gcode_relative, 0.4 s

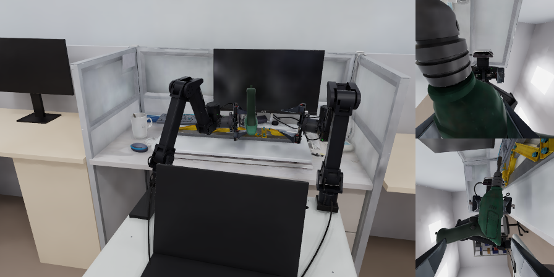R 309 -136 155, 25 97 1, -7 2 -100, 88. L 340 -7 128, 4 -100 7, 13 7 99, 68. Camera -964 -97 593, 90 20 -39, 22 -98 1

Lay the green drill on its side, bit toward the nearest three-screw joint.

T1 G91 G1 X-0.9 Y-23.9 Z2.5 A-0.2 B0.0 C-6.6 S87.4
T2 G91 G1 X-0.2 Y-0.4 Z-0.2 A0.2 B0.4 C0.0 S27.6
